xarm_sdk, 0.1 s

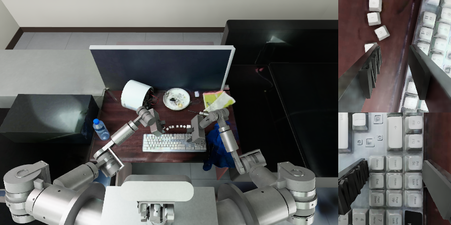R 494 -159 36, 1 40 -91, 100 -1 0, 55. L 543 17 50, 9 -39 -91, -98 -22 0, 28. Camera -118 -30 1289, 54 0 -84, 0 -100 0
right.set_servo_cartesian([493.6, -158.7, 36.0, 179.7, -23.9, 89.6])
right.set_gripper_position(490)
left.set_servo_cartesian([542.7, 17.2, 50.1, -179.9, -23.8, -77.6])
left.set_gripper_position(246)

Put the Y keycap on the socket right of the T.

right.set_servo_cartesian([493.4, -158.8, 35.8, 179.8, -23.8, 89.6])
right.set_gripper_position(444)
left.set_servo_cartesian([571.4, 9.9, 44.9, -180.0, -23.9, -72.0])
left.set_gripper_position(239)
